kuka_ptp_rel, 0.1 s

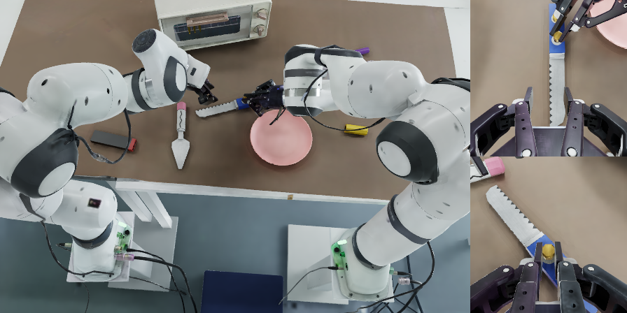R joints 32 6 5 -138 118 153 -143, 433 -17 34, 27 75 -61, 94 -34 0, 15. L joints -10 -10 -31 -146 -49 155 75, 414 96 80, 16 -42 -89, -94 -34 -1, 43. Camera -223 -1 1111, 38 1 -92, 7 -100 2

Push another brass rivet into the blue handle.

R: GRIP(0.0)
L: GRIP(43.8)
